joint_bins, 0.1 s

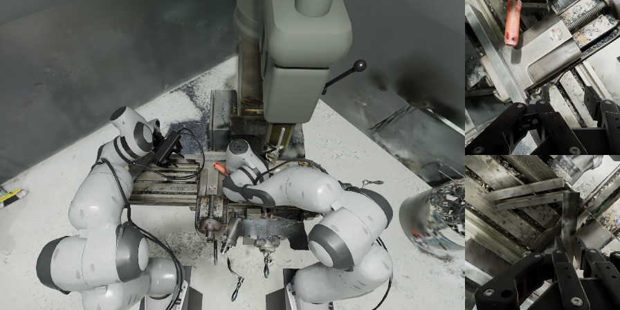R joints 9 4 29 -133 -6 141 4, 424 19 175, 8 2 -100, -64 77 -3, 16. L joints 0 -15 7 -135 -26 115 -35, 455 266 297, 0 -42 -91, -82 52 -24, 43. Camera -86 24 1263, 51 1 -86, 3 -100 1

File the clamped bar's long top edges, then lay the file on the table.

130 135 129 137 123 125 122 0 128 135 129 131 121 127 124 127
